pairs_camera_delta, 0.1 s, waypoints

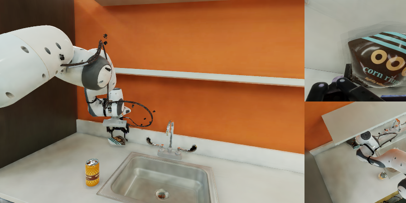R -225 237 1021, -3 90 43, -100 -4 1, 80. Camera 493, 6 -98 -18

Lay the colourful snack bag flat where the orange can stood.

position x=+0 y=-8 z=+5 rotation rx=-0.2 ry=-0.8 rz=+0.9 grip=+1
